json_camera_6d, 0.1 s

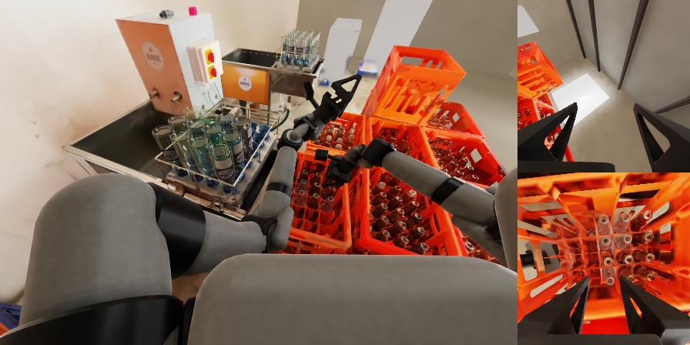R 268 30 717, -33 54 78, 38 -68 63, 47. L 276 -252 540, 72 -69 -10, -21 -7 -97, 89. Base. Camera 871, 1 -67 -74
{"right": {"position": [0.268, 0.030, 0.717], "rotation": [-0.866, -0.499, -0.021, 0.377, -0.682, 0.627], "gripper": 0.047}, "left": {"position": [0.276, -0.252, 0.540], "rotation": [-0.661, -0.724, 0.197, -0.210, -0.073, -0.975], "gripper": 0.089}, "base": [0.000, 0.000, 0.000]}

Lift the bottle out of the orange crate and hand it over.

{"right": {"position": [0.267, 0.030, 0.717], "rotation": [-0.866, -0.499, -0.021, 0.377, -0.682, 0.627], "gripper": 0.048}, "left": {"position": [0.276, -0.252, 0.540], "rotation": [-0.661, -0.725, 0.196, -0.210, -0.073, -0.975], "gripper": 0.089}, "base": [0.010, -0.001, 0.002]}
